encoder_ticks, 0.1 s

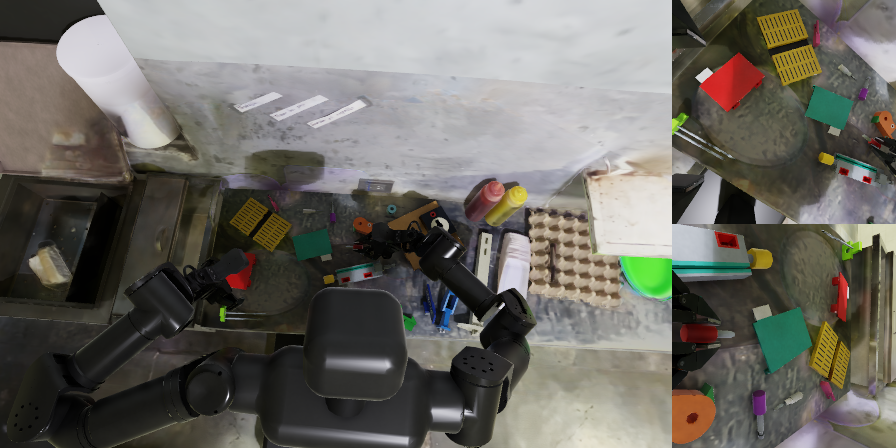R joints -31 -37 63 -83 -19 8 46, 417 -31 42, 1 78 -63, 100 -1 1, 16. L joints 76 65 69 -159 56 71 -22, 233 312 219, 28 -23 -93, -78 -62 -8, 107. Camera 37 29 1284, 34 2 -94, 8 -100 1
1692,1627,2762,1107,1831,2142,2571,16,2910,2785,2836,239,2683,2857,1798,107

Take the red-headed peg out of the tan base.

1692,1635,2765,1122,1835,2134,2573,0,2910,2785,2836,239,2683,2857,1798,107
